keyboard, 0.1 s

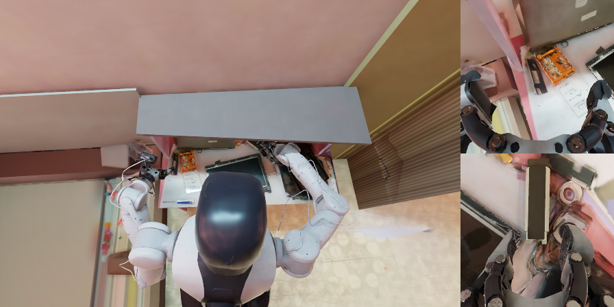R 191 1272 482, -42 78 47, 62 -12 77, 57. L -338 1103 331, 26 55 79, 95 2 -33, 120. Camera 1342, 0 95 33, 100 0 0

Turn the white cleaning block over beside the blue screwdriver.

R> a3 f8 w4
